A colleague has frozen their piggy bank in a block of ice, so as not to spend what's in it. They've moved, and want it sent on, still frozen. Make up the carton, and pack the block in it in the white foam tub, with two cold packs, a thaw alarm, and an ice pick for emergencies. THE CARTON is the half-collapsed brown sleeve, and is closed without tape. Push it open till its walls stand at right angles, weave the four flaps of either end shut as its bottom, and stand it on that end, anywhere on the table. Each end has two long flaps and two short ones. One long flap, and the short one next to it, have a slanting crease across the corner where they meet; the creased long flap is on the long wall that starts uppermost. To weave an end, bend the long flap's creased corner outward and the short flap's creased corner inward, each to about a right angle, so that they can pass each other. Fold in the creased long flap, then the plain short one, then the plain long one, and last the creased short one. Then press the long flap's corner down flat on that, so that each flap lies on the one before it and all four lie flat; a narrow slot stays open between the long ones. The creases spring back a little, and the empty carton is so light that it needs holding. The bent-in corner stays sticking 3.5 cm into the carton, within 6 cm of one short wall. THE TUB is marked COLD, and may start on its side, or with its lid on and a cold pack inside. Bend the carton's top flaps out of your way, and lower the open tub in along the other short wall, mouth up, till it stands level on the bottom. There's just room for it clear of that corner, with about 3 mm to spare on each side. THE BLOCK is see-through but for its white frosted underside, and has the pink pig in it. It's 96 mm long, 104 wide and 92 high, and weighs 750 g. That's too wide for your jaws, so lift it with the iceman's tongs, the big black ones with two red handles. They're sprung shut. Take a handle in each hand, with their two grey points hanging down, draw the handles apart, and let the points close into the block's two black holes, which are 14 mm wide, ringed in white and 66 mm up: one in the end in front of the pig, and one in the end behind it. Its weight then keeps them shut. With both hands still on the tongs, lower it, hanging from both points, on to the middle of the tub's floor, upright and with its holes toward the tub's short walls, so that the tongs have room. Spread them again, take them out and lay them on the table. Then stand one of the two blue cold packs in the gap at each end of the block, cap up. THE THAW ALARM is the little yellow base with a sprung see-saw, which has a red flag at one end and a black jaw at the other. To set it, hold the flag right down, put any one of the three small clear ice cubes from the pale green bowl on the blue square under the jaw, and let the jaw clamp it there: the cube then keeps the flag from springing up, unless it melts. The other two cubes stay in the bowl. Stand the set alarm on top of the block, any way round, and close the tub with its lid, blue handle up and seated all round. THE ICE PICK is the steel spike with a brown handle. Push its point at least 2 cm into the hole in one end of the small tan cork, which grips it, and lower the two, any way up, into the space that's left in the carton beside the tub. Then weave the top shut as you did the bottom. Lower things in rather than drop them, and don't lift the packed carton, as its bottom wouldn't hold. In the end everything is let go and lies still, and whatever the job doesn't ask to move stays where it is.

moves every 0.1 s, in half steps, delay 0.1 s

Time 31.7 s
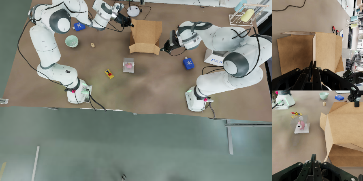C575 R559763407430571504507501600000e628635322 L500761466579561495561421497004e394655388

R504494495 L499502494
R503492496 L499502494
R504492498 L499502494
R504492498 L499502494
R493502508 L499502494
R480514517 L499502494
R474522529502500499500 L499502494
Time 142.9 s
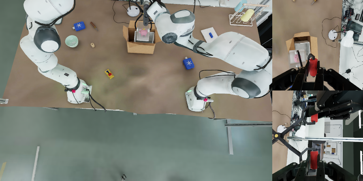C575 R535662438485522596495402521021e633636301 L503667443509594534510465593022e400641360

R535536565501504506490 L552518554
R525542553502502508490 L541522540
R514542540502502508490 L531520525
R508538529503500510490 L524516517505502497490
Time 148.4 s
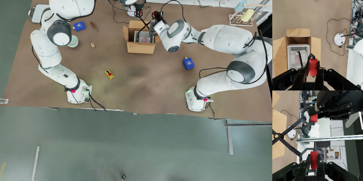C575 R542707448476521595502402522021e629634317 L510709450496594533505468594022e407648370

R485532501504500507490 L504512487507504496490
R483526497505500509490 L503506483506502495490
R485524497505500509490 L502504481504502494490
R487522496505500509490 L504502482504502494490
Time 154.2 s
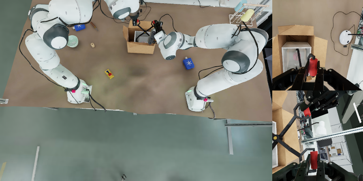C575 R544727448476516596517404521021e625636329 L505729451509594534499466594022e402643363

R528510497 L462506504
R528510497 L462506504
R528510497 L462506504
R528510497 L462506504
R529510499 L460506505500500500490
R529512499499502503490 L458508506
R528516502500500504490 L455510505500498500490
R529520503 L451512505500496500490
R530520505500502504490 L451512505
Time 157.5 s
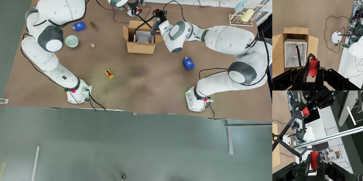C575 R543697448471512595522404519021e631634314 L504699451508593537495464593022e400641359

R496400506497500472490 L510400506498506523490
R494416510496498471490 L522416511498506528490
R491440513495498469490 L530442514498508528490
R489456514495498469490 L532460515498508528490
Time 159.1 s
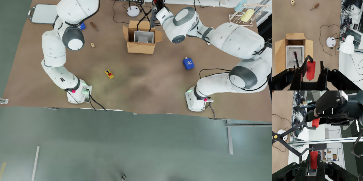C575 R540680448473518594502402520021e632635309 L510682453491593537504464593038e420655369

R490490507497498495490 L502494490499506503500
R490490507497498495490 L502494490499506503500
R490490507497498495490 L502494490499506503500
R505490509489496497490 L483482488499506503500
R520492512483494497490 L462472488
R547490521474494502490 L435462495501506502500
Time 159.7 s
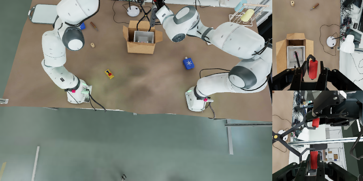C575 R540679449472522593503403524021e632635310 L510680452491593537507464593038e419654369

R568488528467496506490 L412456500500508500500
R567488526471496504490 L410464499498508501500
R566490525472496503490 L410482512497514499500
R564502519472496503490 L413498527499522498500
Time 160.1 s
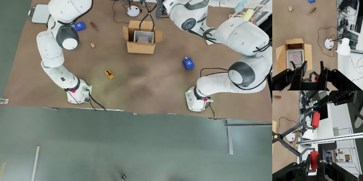C575 R548675455469536588507408540021e634634311 L500672454491592538511463592038e412649367

R564514515468496503490 L413512540499526498500
R544524502476496501490 L430518526498520501500
R540532504474496502490 L430518525498520501500
R540538509470498502490 L432516526499522498500
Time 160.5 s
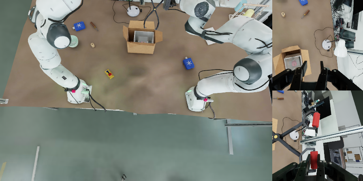C575 R557674460467545583511414550021e640634313 L489672462495592539521463590038e404644365

R548536518464498500490 L426514535498526496500
R533534512472496498490 L435514526498520496500
R531532518472496498490 L427512528498522496500
R531530522470496499490 L429512527500524496500
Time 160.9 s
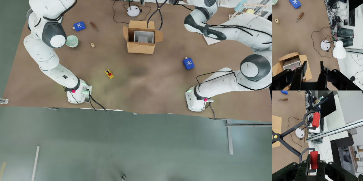C575 R565677464467555576514423562021e646634317 L481673470499592540532463587038e398642363

R536530531466496499490 L422512533500528496500
R524524526472496498490 L433512523500520496500
R523526531472496498490 L428510521501520497500
R521532537470496499490 L427510519503524496500
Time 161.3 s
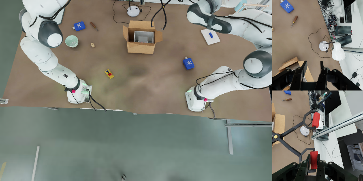C575 R573678468466564568517433572021e649634321 L471673477503592540543462582038e394640361

R526538547466496499490 L420510523502528495500
R516532541474496498490 L430510513500520496500
R519536546474496498490 L423510512502520495500
R522542547471498497490 L421510509502522495500
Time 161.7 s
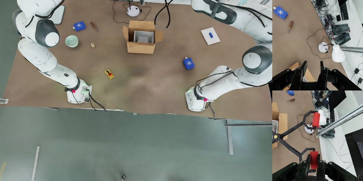C575 R580681474464572559519444580021e648635326 L461673483508591540553462576038e390638359

R533550551465496498490 L414510512504526494500
R524540544473496496490 L426510504502520495500
R527544545475496495490 L422510501504520495500
R528552542476498497490 L420508498504522495500
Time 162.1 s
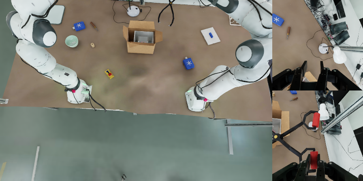C575 R588685480463579549521456587021e642635332 L450673488513591540562461568038e386637357

R535564543471496497490 L412508500506526495500
R530556536478496496490 L426508495504518494500
R534562536479496495490 L421510495505518493500
R537570533481498494490 L419510494505520493500
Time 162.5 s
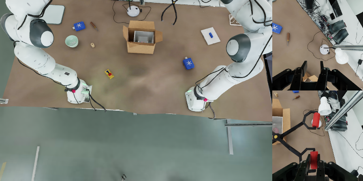C575 R594692484461583540522467592021e636637339 L439673490517590540570460559038e383636354

R544582529479498495490 L411510496508524494500
R537570524483496493490 L425508493506518495500
R537574519486496494490 L422508493506518495500
R533578517486496494490 L423506494508520494500
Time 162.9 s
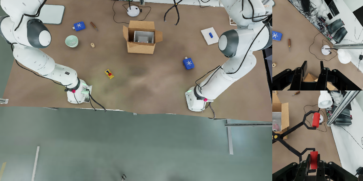C575 R602702488462586534523474594021e630639345 L427673493521589540577459549038e380635352

R538586512487496496490 L413506497508524494500
R530572510488496495490 L428506496507518492500
R531576509488496495490 L424506496507516492500
R532580506487494497490 L424506496507518492500
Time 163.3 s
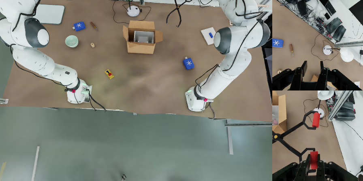C575 R608711490464588530525478594021e627641350 L416673495526588540582458538038e378635351

R535588507487494497490 L416506498510522493500
R529574503489494497490 L429506493508518494500
R530578505489496497490 L427508492508518494500
R527582504488494499490 L425508493508520494500
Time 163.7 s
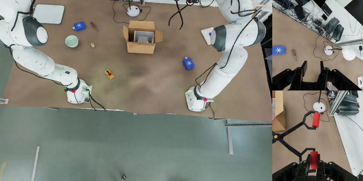C575 R615721491465590527525481595021e626644355 L404673497530586541586457527038e376635351

R531590504488494499490 L417508495510522493500
R527576504488494499490 L430508495507516492500
R530578505487494497490 L428518496507518492500
R530580505488494499490 L429526498510522493500
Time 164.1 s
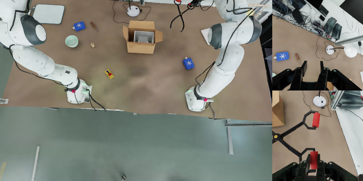C575 R621732492465591524526485595021e625647360 L392673498535584541589456515038e374635352

R532588506488494499490 L422534501512524494500
R525574505488494499490 L436532501508518494500
R530578505488494499490 L439544500510518493500
R530580507488494499490 L443554498512520494500
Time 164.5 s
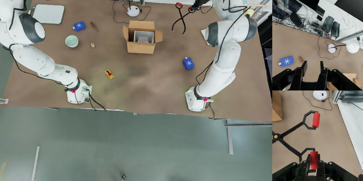C575 R627742493465591521526488596021e624651366 L382677499540582541590456501038e372636353

R535588507488494499490 L437564496514522493500
R525574505488494499490 L447556493512516494500
R528578506488494499490 L451564491514514493500
R528580506488494499490 L459570490516516492500
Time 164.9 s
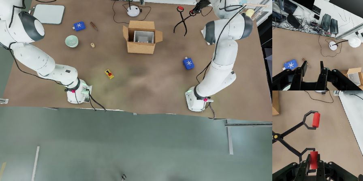C575 R633752495466592517527492596021e625655372 L374685499545580540589457487038e371636354

R532586506489494501490 L458580488519516493500
R527572504489494501490 L463570490514510493500
R529576503489494501490 L462574488515510495500
R531580504489494501490 L464576487517512494500
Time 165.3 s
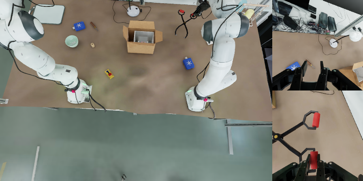C575 R639762496466593514528495596021e626661378 L369695497550577541587458474038e370636355

R534588505487494502490 L460584487520514494500
R526574502489494501490 L465572489517508494500
R524578503489494501490 L462576488517508494500
R522580504489494501490 L461578486517508494500
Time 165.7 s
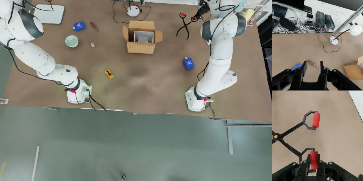C575 R645773497467594511529498596021e628667384 L365705496554573541583460462038e369637357

R521586503489494501490 L459586485520512494500
R514570502492494502490 L464572487515506495500
R506570499492494502490 L461576486513506495500
R499568498494492501490 L463578485515508495500
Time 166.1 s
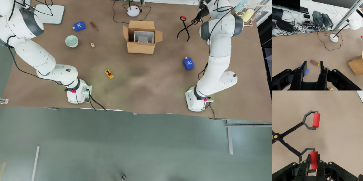C575 R649783498467594509529501596021e630673388 L360716495558570542580464452038e368638360

R494572496495492503490 L460586482517512494500
R494560496496492502490 L464570482514508493500
R494556496498494501490 L461574482512510494500
R496552497 L462574483515510495500
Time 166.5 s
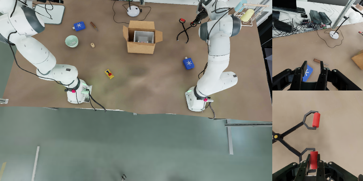C575 R649790498466594507529503596021e631678391 L355727493561567542575468442038e367640366

R495554498 L461582482517512494500
R494544496498494501490 L466568486514508493500
R495540498498494501490 L465572484514508493500
R495536498500494500490 L463574485514510493500
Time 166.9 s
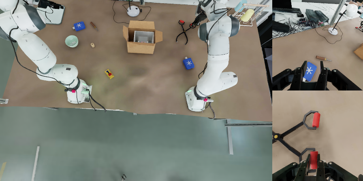C575 R649795498466594507529503596021e631680392 L351738491565564541569473433038e365643372

R495536498500494500490 L457580486517512494500
R494530496500494500490 L461564490514508493500
R495526496497494499490 L459568494515508495500
R495520496497494499490 L457572495515510495500
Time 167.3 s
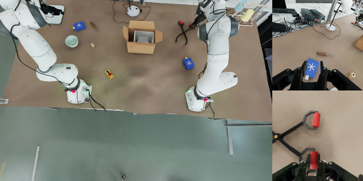C575 R649798498466594507529503596021e632682393 L347749489569561539562478425038e362647379

R495516496500494500490 L455580496518512495500
R495516496498494501490 L461564498514508493500
R495516494 L461568498514508493500
R495516494498494501490 L459572499517508494500
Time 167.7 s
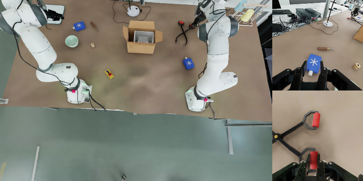C575 R649798498466594507529503596021e632682393 L343760487573558536554483418038e358653386

R495516494498494501490 L456580498520512494500
R494516492497494499490 L463564498515506495500
R494516492497494499490 L461568498514508493500
R494516492497494499490 L462572499515508495500
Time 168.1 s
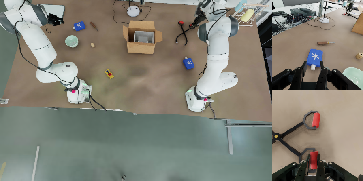C575 R649798498466594508529503596021e632682393 L338771485576556534547490412038e353661392

R494516492497494499490 L459576499517510494500
R494516492497494499490 L464562500515506495500
R494516492497494499490 L480558506512504494500
R495512494 L495552512511502495500
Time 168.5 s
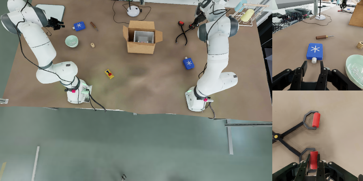C575 R649799498466594507528503596021e632683393 L335781484579553531539496408038e348669397

R495506496 L503544514508500494500
R496500497 L505540513508498494500
R497500495 L499530512506496495500
R497500495 L498520510504492495500
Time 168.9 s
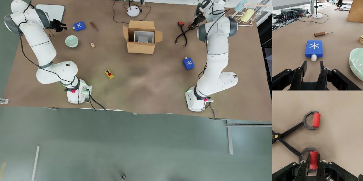C575 R649800498466594506527503596021e632683393 L337788485580552529534499406038e347674400

R497500495 L498514510504490494500
R497500495 L498510510502490495500
R497500495 L499510512502490495500
R497500495 L499512512503490496500
